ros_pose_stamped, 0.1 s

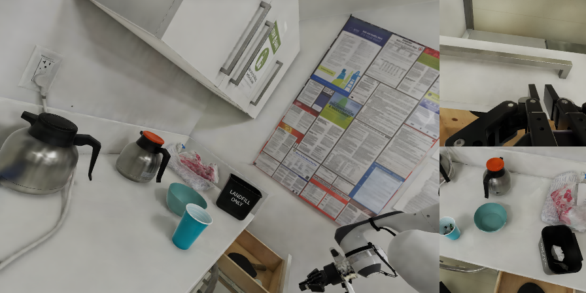R 306 -447 -23, 38 21 -90, -55 84 -4, 14. Camera 62 665 425, 70 -70 -14, -54 -65 53
pose: {position: {x: 0.3060, y: -0.4470, z: -0.0235}, orientation: {x: -0.283, y: 0.933, z: 0.044, w: 0.217}}
gripper: {position: 0.0135}

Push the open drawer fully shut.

pose: {position: {x: 0.2975, y: -0.4591, z: -0.0979}, orientation: {x: -0.245, y: 0.933, z: 0.059, w: 0.257}}
gripper: {position: 0.0000}
